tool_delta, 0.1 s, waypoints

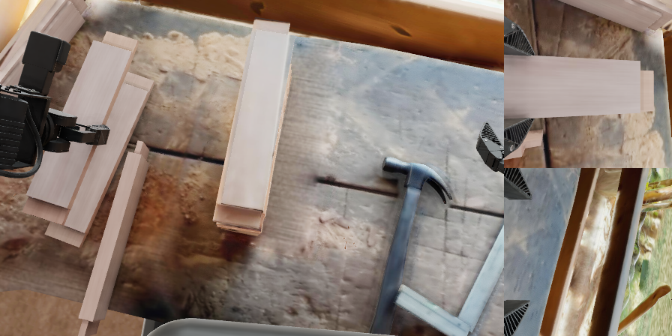R 425 764 263, -4 57 82, 100 -3 6, 108. L -284 804 264, 8 94 32, 95 2 -30, 70. Camera 922, 0 97 23, 100 0 0

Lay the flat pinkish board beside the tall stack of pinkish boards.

L541580504499501495459
